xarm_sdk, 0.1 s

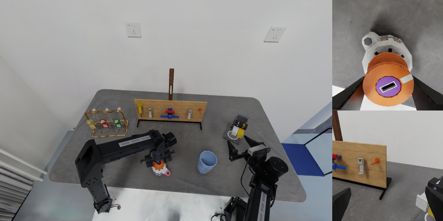R 277 -321 237, 93 35 -10, 35 -94 0, 90. L 192 55 94, -1 -1 -100, 36 -93 0, 54. Camera -101 2 845, 67 4 -75, 7 -100 1
right.set_servo_cartesian([277.0, -321.4, 236.6, -179.9, -84.0, 20.3])
right.set_gripper_position(850)
left.set_servo_cartesian([192.4, 55.0, 94.2, 179.7, 0.8, 21.0])
left.set_gripper_position(504)

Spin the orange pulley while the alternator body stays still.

right.set_servo_cartesian([277.0, -321.3, 236.5, -180.1, -84.0, 20.5])
right.set_gripper_position(846)
left.set_servo_cartesian([195.2, 55.0, 94.2, 179.7, 0.3, 5.6])
left.set_gripper_position(438)
